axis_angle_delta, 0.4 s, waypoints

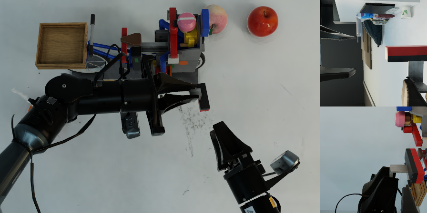R 298 -112 247, 90 43 2, 2 0 -100, 31. L 362 -55 276, 18 -95 -26, 98 17 3, 13. Camera 96 -8 934, 34 1 -94, 2 -100 0

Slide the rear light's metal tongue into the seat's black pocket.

right position: 4.2 2.3 -0.4; rotation: 0.18 0.27 -0.95 0.9; gripper: 3.1
left position: 0.0 0.0 0.0; gripper: 0.0
